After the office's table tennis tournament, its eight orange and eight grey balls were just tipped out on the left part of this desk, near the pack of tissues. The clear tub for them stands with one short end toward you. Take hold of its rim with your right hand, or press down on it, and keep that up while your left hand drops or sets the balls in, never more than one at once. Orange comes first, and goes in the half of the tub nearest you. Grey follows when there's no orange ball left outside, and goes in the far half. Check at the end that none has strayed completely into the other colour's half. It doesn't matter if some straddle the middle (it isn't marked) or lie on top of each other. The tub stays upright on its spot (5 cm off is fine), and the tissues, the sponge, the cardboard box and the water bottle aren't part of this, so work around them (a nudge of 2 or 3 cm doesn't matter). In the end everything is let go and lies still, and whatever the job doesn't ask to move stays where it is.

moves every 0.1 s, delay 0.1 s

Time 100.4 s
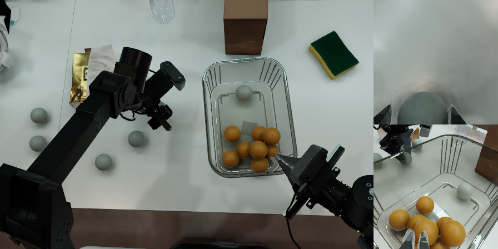C574 R530683281430536562565498576006 L467711318521597515564498423039

R505520495493502496500 L500502499500500500493
R506521495492502496500 L499502500500500500493
R506521495492502496500 L499502499500500500493
R505521494492502496500 L500501499
R505520494492501496500
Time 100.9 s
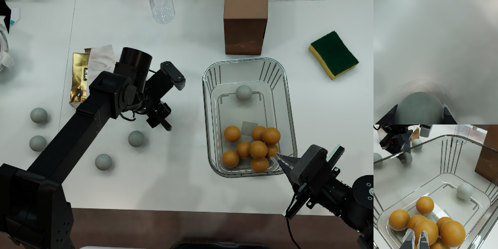C574 R530683281430536562565498576006 L467711318521597515564498423033

R506520495492502496500
R505520494493502496500
R505520494493502496500
R506520495493502496500
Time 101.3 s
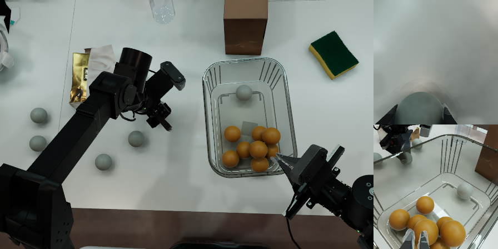C574 R530683281430537561565498576006 L467712318521597515564498423033

R506520495492502496500
R505521495492502496500
R505520494493501496500 L501489500501501500490
R505521494493502496500 L502477501502501500490
R505521494493501496500 L507455503504502500490
R506521495492502496500 L513437507507504499490
R505520494492502496500 L523433506508504499490
